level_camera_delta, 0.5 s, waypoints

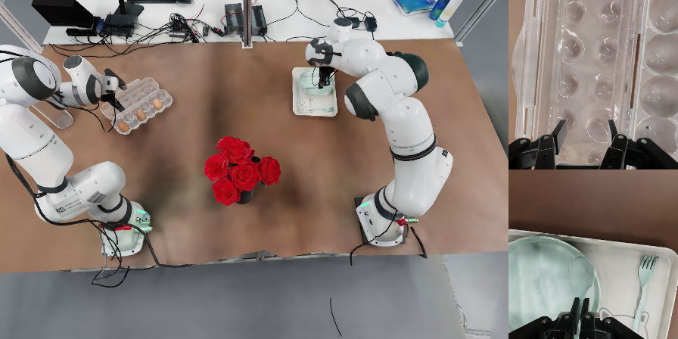R 344 1093 940, -1 100 -3, 6 -3 -100, 7. L -649 1129 828, 3 99 14, 75 7 -66, 55. Camera 1160, 1 91 40, 100 -1 0

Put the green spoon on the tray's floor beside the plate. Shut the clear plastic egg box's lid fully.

R500506444503513499493 L501474487500497499501
